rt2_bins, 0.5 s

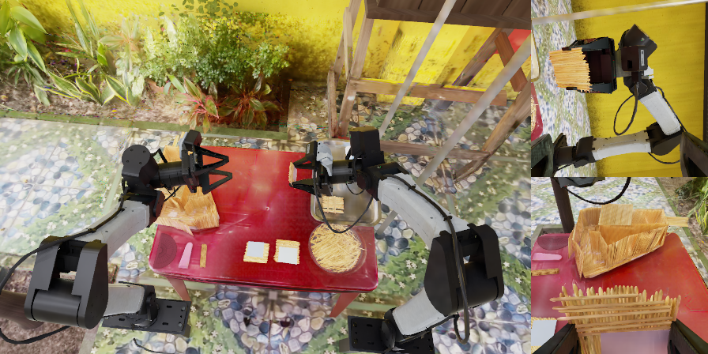R 332 -39 215, 6 93 -37, 100 -5 4, 55. L 296 131 277, 22 -98 3, -8 1 100, 80. Camera -94 17 919, 50 2 -86, 8 -100 2

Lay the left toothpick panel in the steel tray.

0 143 64 96 19 133 126 124 122 168 150 128 127 156 46
